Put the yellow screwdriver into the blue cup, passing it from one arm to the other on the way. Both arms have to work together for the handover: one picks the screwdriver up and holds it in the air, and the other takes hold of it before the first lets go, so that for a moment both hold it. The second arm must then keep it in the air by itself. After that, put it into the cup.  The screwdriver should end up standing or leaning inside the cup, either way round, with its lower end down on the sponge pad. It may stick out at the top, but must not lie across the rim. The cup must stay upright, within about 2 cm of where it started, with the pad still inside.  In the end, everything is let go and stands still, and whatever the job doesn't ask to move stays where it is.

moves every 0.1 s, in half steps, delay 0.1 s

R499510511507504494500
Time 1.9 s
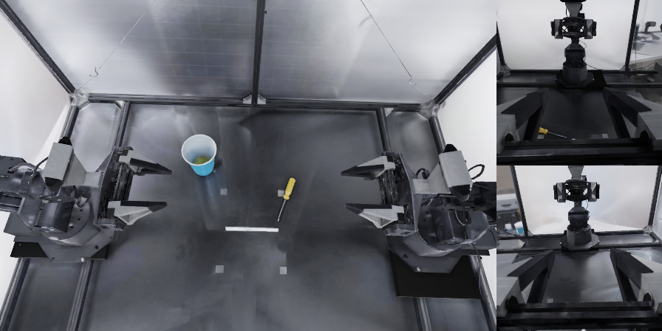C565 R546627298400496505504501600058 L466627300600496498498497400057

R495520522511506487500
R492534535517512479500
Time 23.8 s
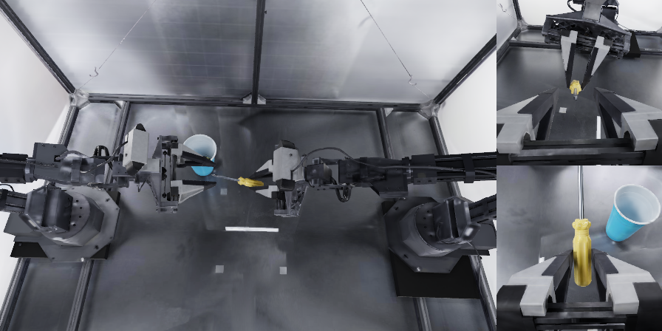C565 R503659313420558513503483599018 L486640312596525510510499401037

L519516503
L516516504
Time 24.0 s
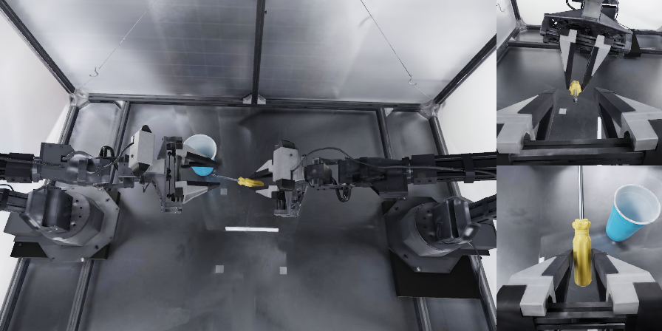C565 R503659313420558513503483599018 L488641312596525509510500400037

L516512504
L514514505500500500491
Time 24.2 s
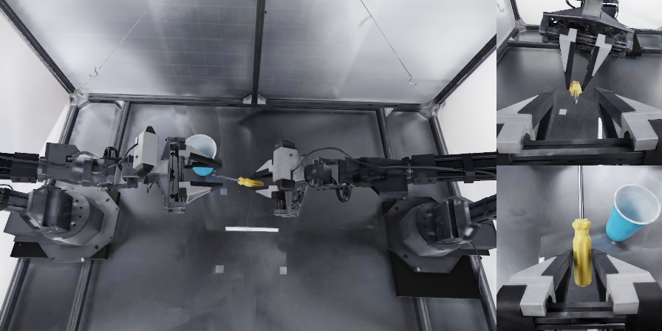C565 R503659313420558513503483599018 L490642313596525509509500400037

L513512503500500500491
L511512503500498500495
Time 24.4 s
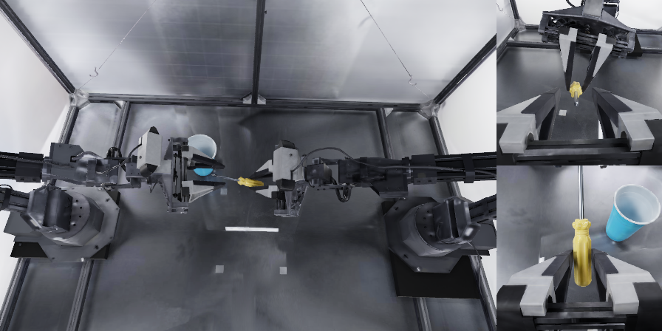C565 R503659313420558513503483599018 L491643313597525509509500400031

L507508502498498500471
L504506499498500500471
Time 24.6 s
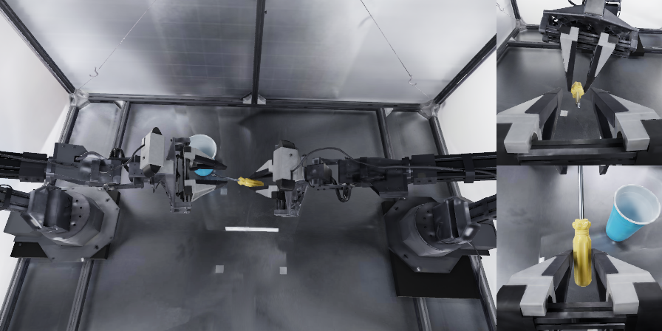C565 R503659313420558513503483599018 L492644313596525510510500400022

L501502498500502500485
L500506500
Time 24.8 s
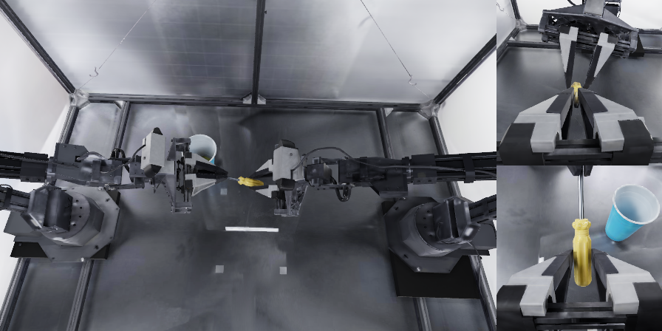C565 R503659313420558513504483599018 L492644313596525509510500400003

L502504500
L502506500
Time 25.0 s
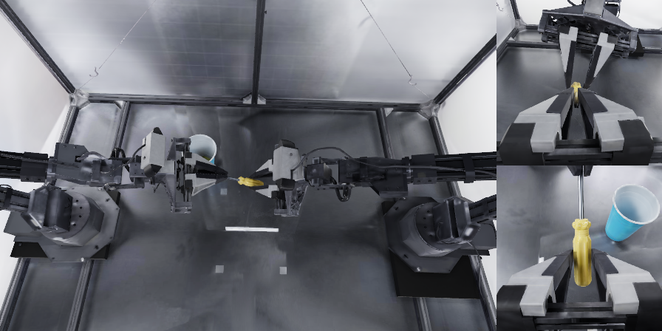C565 R503659313420558513504483599018 L492644313596525509510500400003

hold
L500504500
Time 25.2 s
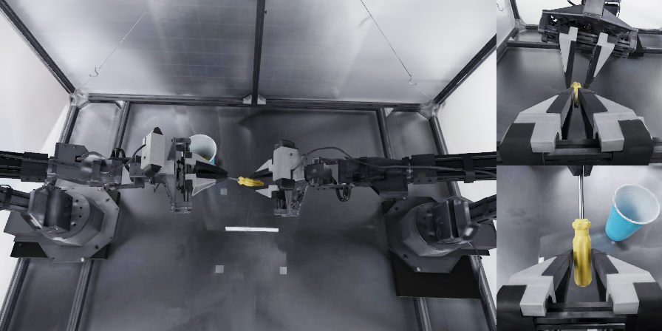C565 R503659313420558513504483599018 L492644313597525509509500400003

L500504498
hold
L500504500
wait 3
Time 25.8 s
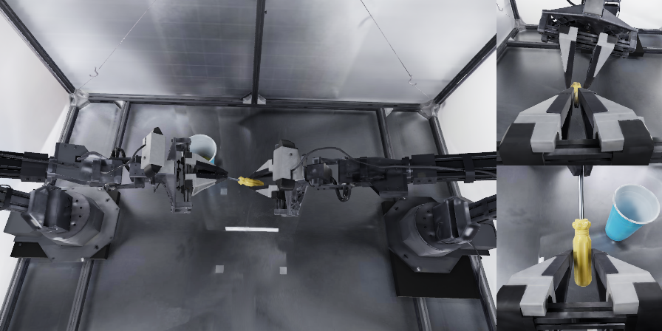C565 R503659313420558513504483599018 L492644313597525509509500400003

hold
L500504500
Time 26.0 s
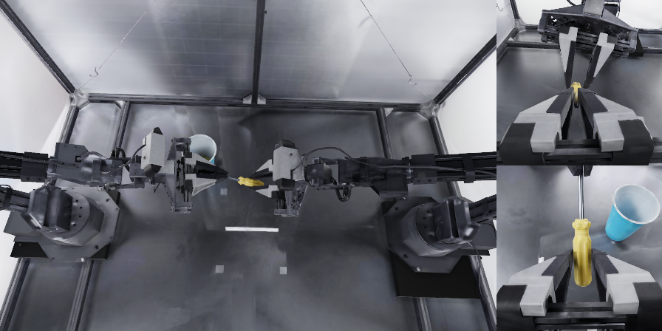C565 R503659313420558513504483599018 L492644313597525509509500400003

L500504500
L500504498
R501500498500500500521 L500504498
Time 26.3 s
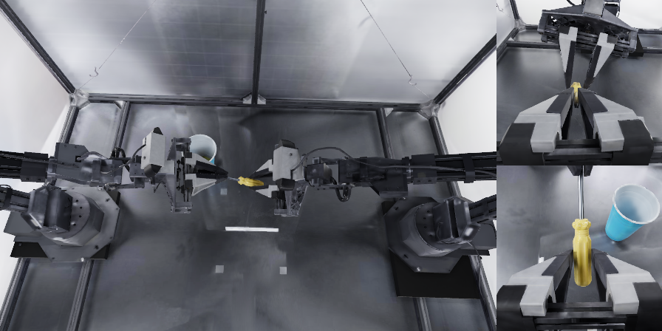C565 R503659313420558513504483599018 L492644313597525509509500400003

R501500498500500500521 L500504500
R500500498500500500515
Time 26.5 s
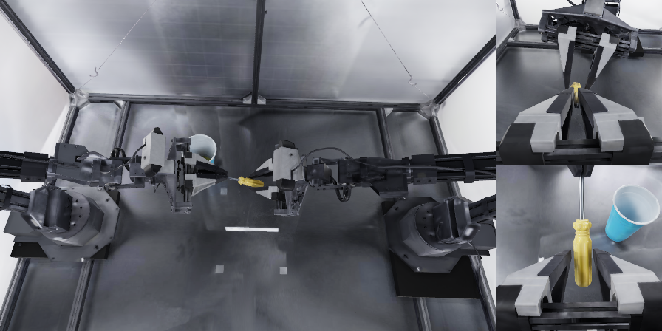C565 R503659313420558513503483598029 L492644313597525509509500400003

hold
R503502505
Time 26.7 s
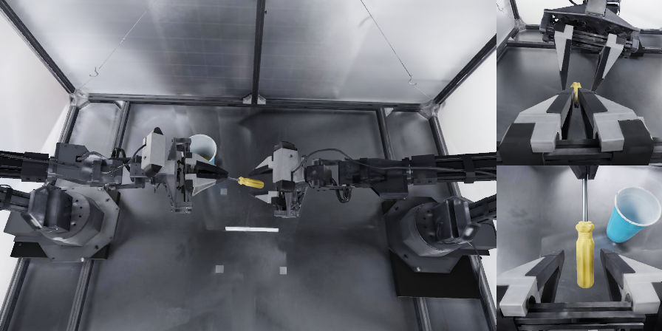C565 R503659312419558513503483598037 L492644313597525509509500400003

R503504503
R503502503
R527484500498502499507
R550468496498502499507
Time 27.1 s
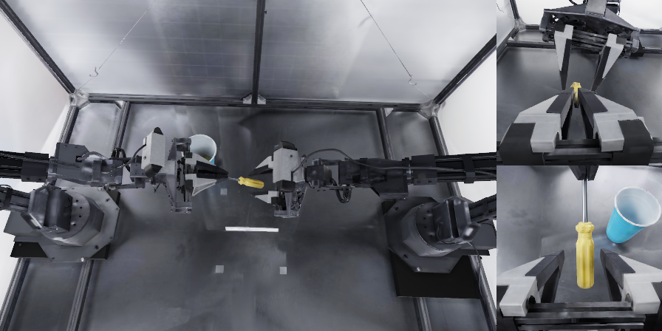C565 R503658312419558512503483598039 L492644313597525509509500400003

R549472496
R554472495 L494500508500496506497
